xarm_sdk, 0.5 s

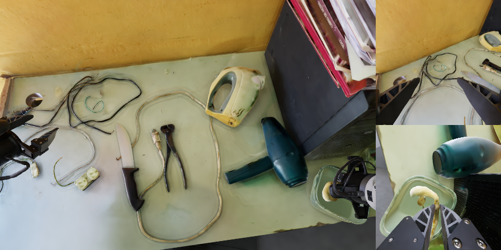R 287 -422 89, 30 0 -95, 94 14 30, 11. L 360 409 150, 78 -30 -55, -37 -93 -3, 82. Camera 112 -20 799, 40 4 -91, 9 -100 0
right.set_servo_cartesian([287.2, -422.0, 89.4, 162.7, 2.4, 97.9])
right.set_gripper_position(115)
left.set_servo_cartesian([360.0, 408.8, 149.7, -177.1, -56.3, -24.4])
left.set_gripper_position(850)

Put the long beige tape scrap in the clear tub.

right.set_servo_cartesian([285.9, -422.2, 58.2, 162.9, 2.4, 98.1])
right.set_gripper_position(0)
